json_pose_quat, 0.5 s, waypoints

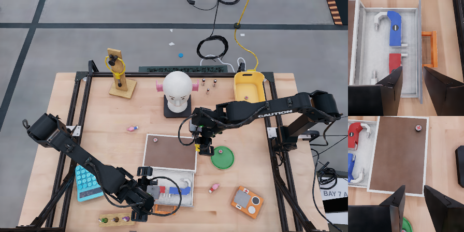R -4 -86 143, 0 46 -89, 100 0 0, 26. L -221 74 103, -3 -44 -90, -100 6 0, 27. Camera -308 -17 1031, 40 2 -91, 1 -100 -1
{"right": {"position": [-0.004, -0.086, 0.143], "rotation": [0.170, -0.688, -0.685, -0.168], "gripper": 0.026}, "left": {"position": [-0.221, 0.074, 0.103], "rotation": [0.165, 0.667, -0.710, 0.151], "gripper": 0.027}}

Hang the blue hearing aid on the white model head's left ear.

{"right": {"rotation": [0.170, -0.687, -0.686, -0.168], "gripper": 0.027}, "left": {"position": [-0.207, 0.089, 0.116], "rotation": [0.165, 0.667, -0.710, 0.153], "gripper": 0.036}}
